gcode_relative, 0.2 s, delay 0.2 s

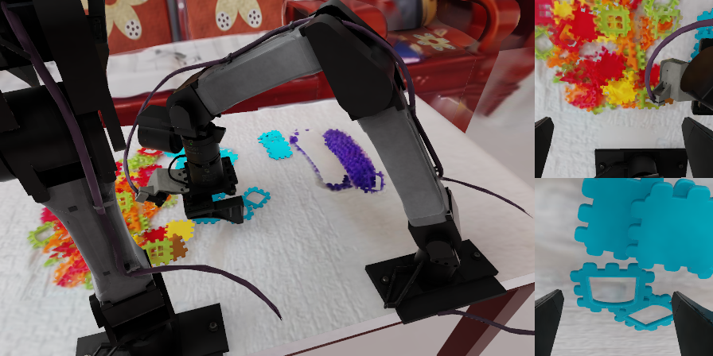R 231 66 22, 6 -4 -100, 100 -1 6, 74. L 270 274 302, 46 -1 -89, -1 -100 1, 87. Camera -278 136 529, 73 -21 -65, -27 -96 0

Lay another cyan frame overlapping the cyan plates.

T1 G91 G1 X-0.4 Y0.0 Z-0.2 A-0.1 B0.1 C0.0 S74.8
